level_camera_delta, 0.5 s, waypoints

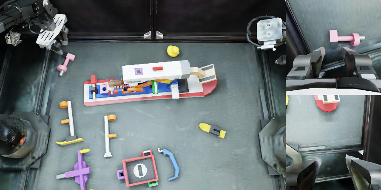R 336 564 323, -9 98 19, 5 -19 98, 39. L -344 790 491, -4 99 -15, -26 -15 -95, 35. Camera 849, -4 94 35, 100 4 0

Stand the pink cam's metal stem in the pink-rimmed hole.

R500500500500500500499 L496505492516501492501
